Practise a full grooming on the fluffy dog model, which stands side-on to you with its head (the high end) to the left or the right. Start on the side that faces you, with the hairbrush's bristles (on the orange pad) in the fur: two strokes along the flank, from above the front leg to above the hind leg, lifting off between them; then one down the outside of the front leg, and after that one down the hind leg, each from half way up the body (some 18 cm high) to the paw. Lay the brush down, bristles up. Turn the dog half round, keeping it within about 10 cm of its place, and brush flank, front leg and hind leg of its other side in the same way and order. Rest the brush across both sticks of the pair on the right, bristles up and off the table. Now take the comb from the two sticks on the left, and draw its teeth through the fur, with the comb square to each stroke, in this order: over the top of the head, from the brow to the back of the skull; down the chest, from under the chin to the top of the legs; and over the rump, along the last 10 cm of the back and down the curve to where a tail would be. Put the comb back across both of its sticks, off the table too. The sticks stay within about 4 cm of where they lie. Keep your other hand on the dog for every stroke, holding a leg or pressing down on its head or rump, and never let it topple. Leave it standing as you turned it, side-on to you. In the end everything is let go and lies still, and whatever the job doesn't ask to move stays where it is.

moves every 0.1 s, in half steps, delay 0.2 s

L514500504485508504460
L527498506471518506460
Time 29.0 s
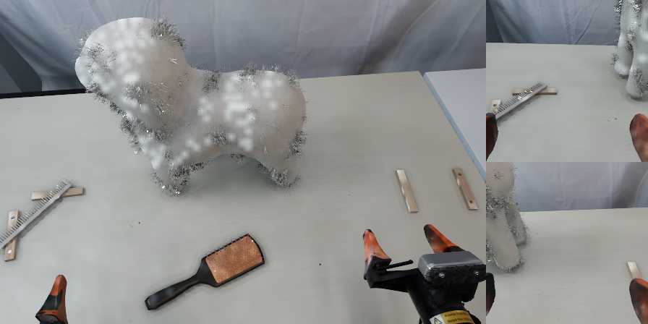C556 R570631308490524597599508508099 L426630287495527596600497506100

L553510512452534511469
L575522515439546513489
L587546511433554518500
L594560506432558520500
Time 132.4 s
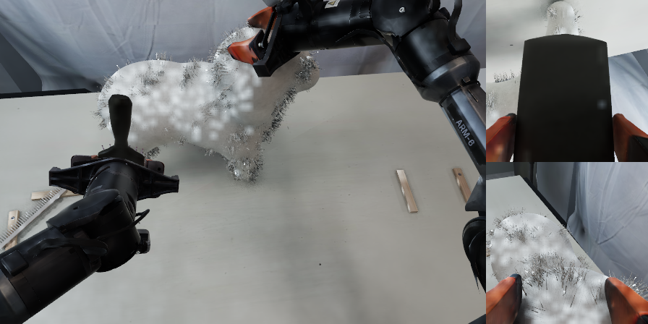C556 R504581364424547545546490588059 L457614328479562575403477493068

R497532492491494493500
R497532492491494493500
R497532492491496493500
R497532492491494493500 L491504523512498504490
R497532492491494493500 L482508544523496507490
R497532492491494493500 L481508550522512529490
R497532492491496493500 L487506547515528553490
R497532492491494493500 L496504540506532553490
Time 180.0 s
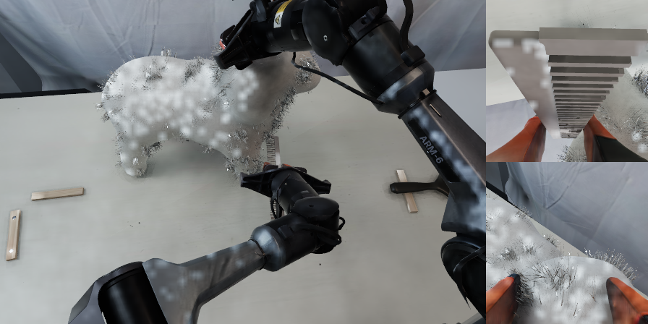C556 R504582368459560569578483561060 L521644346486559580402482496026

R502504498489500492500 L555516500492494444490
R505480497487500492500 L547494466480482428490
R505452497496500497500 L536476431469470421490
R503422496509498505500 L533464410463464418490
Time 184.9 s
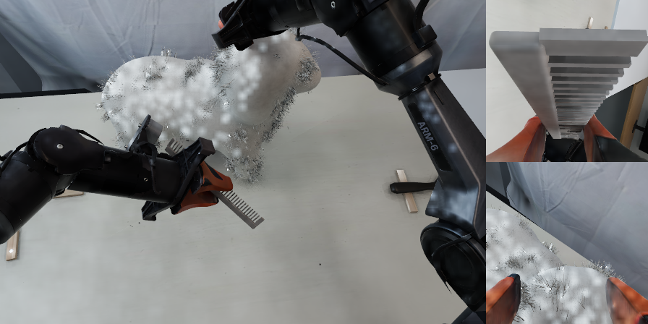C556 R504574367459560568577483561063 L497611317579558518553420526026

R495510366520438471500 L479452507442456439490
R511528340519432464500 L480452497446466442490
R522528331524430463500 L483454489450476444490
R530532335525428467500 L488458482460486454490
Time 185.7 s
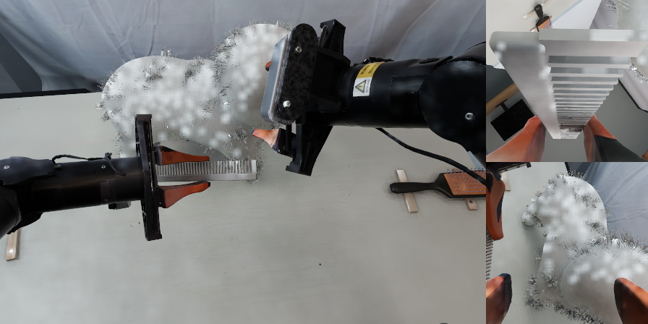C556 R512578325439561550517448584074 L492602318593525528492441580026

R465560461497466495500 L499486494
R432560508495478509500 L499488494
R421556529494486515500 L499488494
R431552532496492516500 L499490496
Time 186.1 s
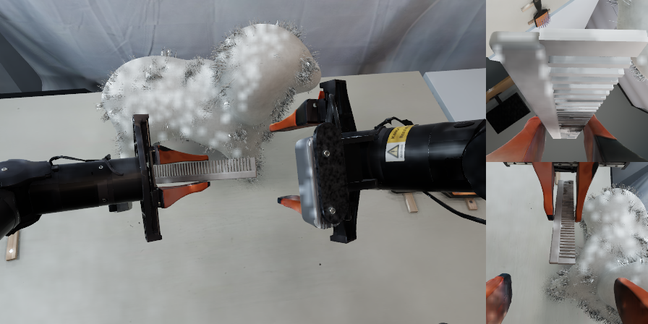C556 R514586311435566537490444582074 L491601318593523528490442581026

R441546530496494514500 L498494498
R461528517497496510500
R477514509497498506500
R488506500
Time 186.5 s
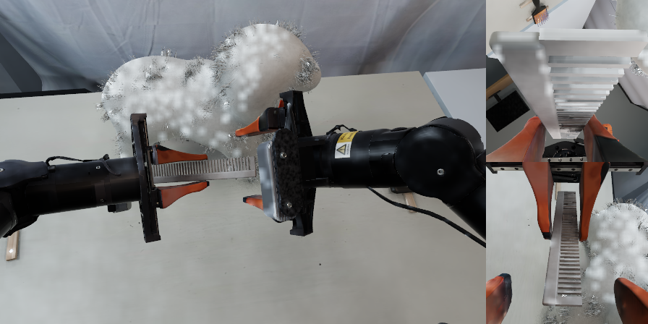C556 R504594315429562533490444582074 L491600317594521528489442581026

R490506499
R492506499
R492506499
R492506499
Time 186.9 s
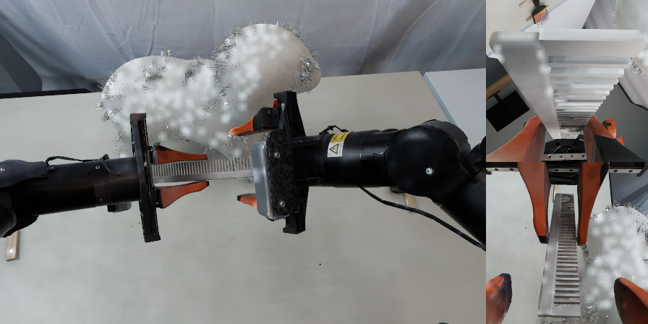C556 R503595316428561534491444582074 L491600317594521528489442580026

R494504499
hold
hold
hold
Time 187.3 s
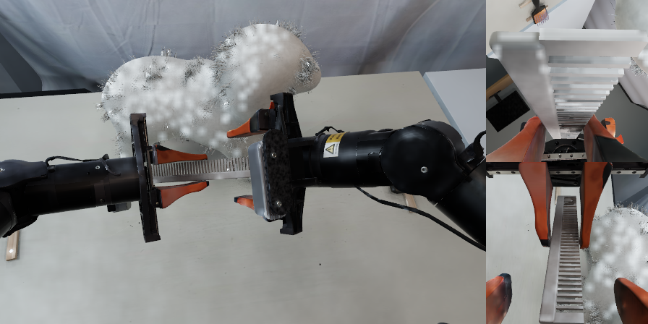C556 R502596316428561532490445583074 L491600317594521528489441580026

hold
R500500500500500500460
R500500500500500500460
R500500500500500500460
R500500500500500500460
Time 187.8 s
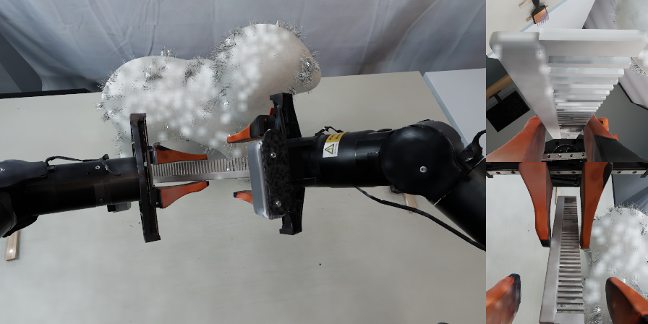C556 R502596316428561532490445583050 L491600317594521528489441580026

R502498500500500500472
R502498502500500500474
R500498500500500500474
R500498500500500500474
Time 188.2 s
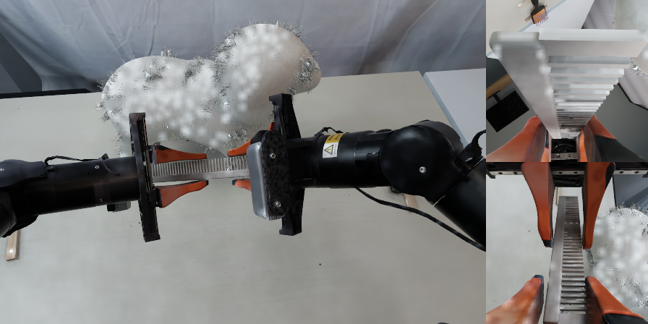C556 R502596316428561532490445583026 L491599318594521528489441580026

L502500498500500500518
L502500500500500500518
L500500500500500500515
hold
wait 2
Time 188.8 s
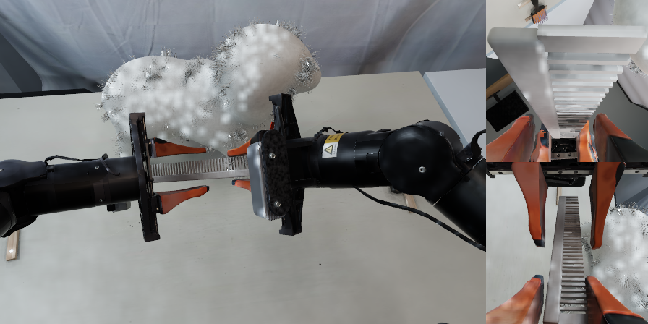C556 R502596316428561532490445583026 L491599318594521528489441580043

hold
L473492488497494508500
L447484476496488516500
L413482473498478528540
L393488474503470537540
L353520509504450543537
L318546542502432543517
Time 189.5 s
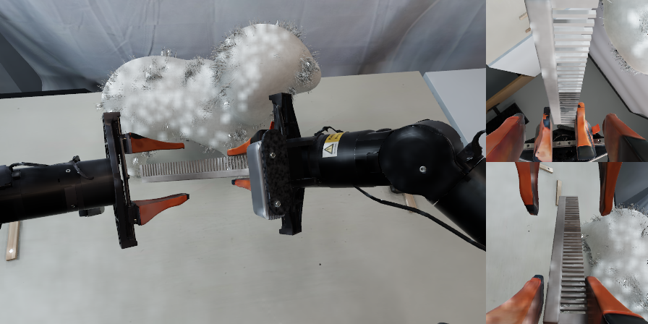C556 R502596316428561532490445583026 L482595314589529535489439578067

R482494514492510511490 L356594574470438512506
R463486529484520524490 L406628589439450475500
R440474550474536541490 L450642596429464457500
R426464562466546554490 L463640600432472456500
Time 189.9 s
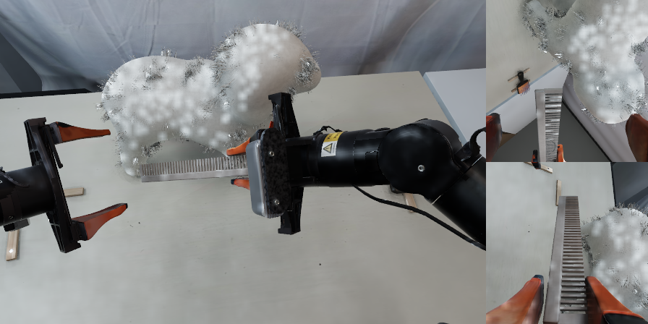C556 R501596317427561532493447584026 L459603319570544557476440576093

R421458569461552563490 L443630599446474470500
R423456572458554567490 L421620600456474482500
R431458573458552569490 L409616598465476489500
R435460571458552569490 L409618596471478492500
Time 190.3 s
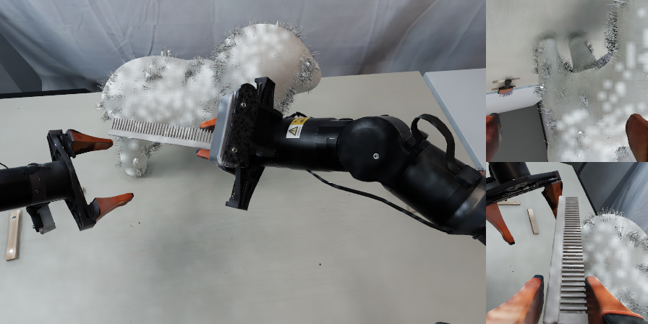C556 R489592326422547540525466590026 L451627334571549550454478586093

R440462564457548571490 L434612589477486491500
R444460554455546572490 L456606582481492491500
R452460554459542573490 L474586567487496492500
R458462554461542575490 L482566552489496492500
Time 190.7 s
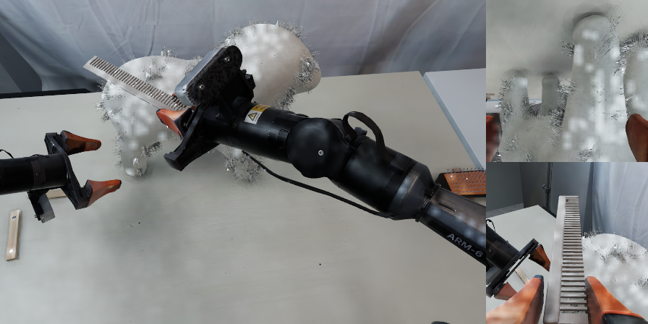C556 R478588336421530553556503583026 L439645349570553549446494584093

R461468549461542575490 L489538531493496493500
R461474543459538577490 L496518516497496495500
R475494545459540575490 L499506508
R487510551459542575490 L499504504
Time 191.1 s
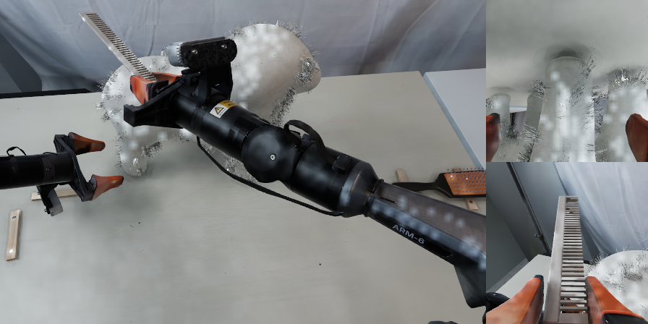C556 R469584344426514566564545563026 L436655356570553547445499583093

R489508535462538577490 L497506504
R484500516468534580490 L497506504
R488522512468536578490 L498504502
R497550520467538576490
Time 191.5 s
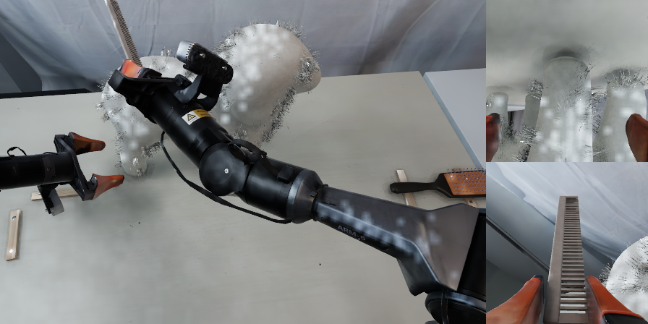C556 R464587351439503579548581534026 L436656357571552548444500583093

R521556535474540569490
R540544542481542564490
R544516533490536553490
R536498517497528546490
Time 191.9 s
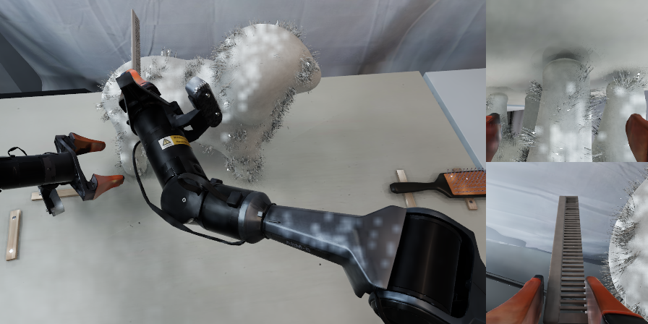C556 R463595354457498590517598510026 L436656357571552548444500583093

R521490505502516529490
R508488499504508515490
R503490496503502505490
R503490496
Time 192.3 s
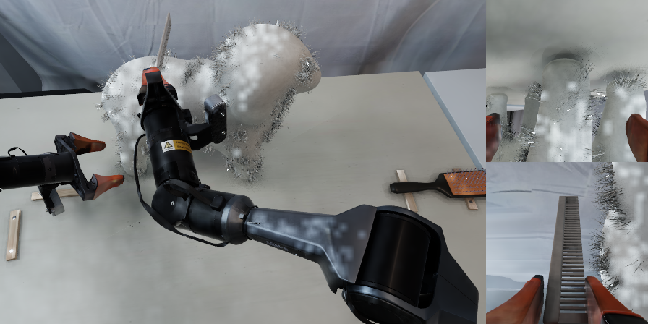C556 R468597359472494596496600505026 L436656357571552548444500583093

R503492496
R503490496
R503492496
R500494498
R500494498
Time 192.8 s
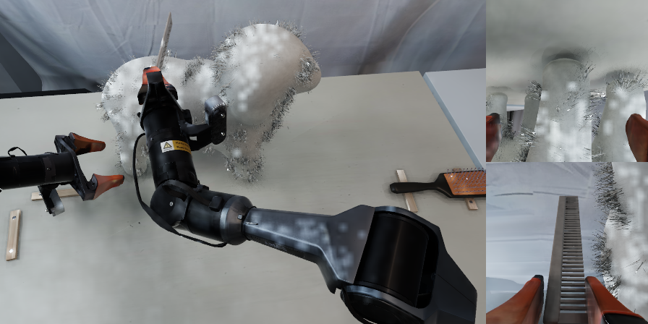C556 R468597359473493596494600506026 L436656357571552548444500583093

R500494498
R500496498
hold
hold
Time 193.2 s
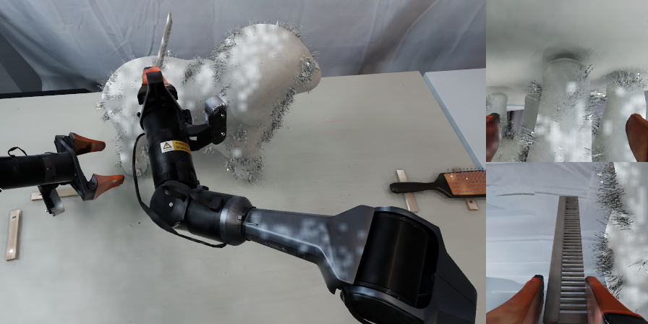C556 R468596358473492596494600506026 L436656357571552548444500583093

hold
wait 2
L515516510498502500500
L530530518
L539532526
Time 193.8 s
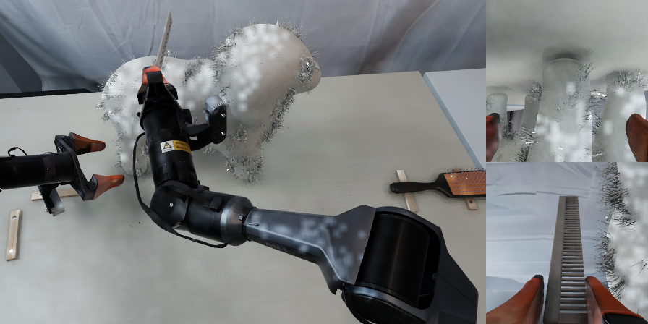C556 R469596358473492596495600507026 L436656357571552548444500583093

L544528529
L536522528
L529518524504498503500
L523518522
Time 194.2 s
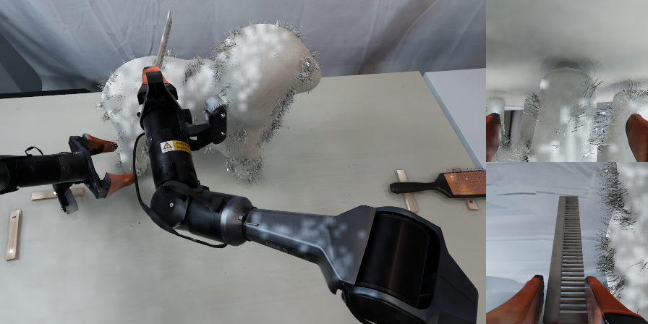C556 R469596358473492596495600507026 L441661360572552546445503583093

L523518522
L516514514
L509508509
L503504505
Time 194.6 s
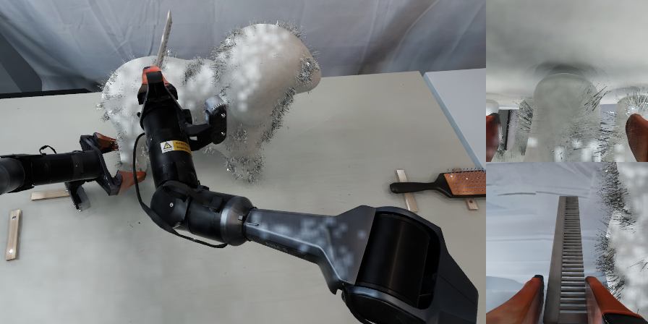C556 R469596358473492596495600507026 L445663363572551547444503582093

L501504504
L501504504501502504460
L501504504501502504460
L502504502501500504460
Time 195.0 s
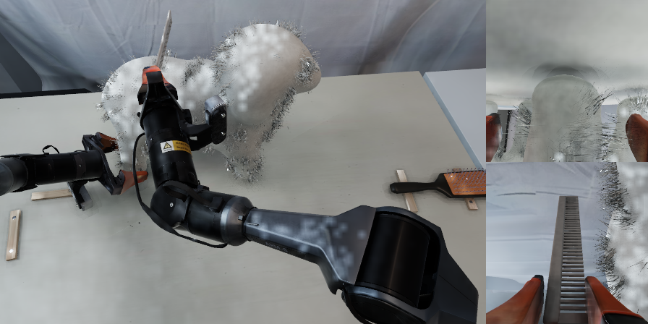C556 R469596358473492596495600507026 L446664364572551547443503582086

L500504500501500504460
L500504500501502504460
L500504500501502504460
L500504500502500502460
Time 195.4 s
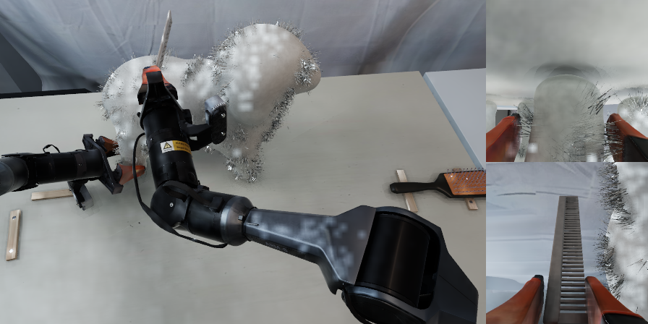C556 R469596358473492596495600507026 L446664364572551547443503582062

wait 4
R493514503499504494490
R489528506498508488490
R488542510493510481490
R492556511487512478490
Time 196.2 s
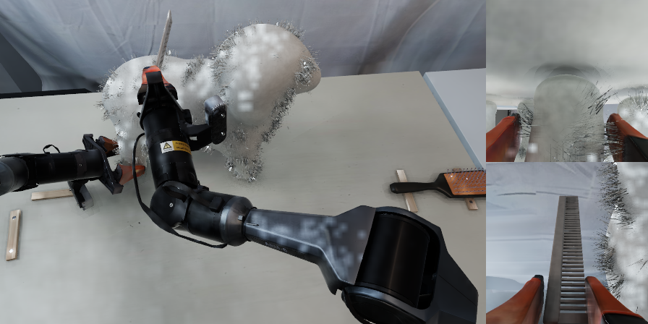C556 R468596358473492596496600507026 L446664364572551548443503582062

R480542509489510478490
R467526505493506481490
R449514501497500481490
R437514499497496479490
